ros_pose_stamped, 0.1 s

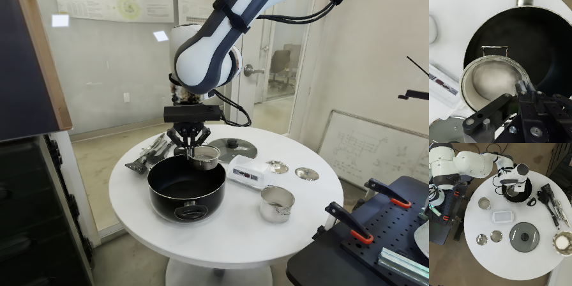R 549 288 171, -1 0 -100, 45 89 0, 4. Camera 33 553 502, 74 -51 -45, -55 -83 3
pose: {position: {x: 0.5491, y: 0.2879, z: 0.1710}, orientation: {x: -0.232, y: -0.973, z: -0.001, w: 0.003}}
gripper: {position: 0.0044}

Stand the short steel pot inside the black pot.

pose: {position: {x: 0.5486, y: 0.2866, z: 0.1487}, orientation: {x: -0.230, y: -0.973, z: -0.002, w: 0.003}}
gripper: {position: 0.0001}
